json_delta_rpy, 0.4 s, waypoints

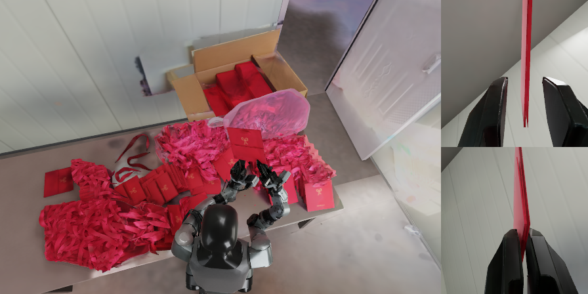R 317 -115 366, 53 57 63, 84 -47 -28, 4. L 340 -48 320, 29 -2 96, 84 -47 -26, 25. Camera -105 12 1186, 50 3 -87, 9 -100 2

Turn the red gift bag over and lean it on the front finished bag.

{"right": {"position": {"x": 1.0, "y": -3.8, "z": -4.0}, "rotation": {"roll": -2.3, "pitch": 0.0, "yaw": -1.8}, "grip": 0.00}, "left": {"position": {"x": 11.2, "y": 37.5, "z": -33.6}, "rotation": {"roll": 1.3, "pitch": 3.8, "yaw": 6.7}, "grip": 0.43}}
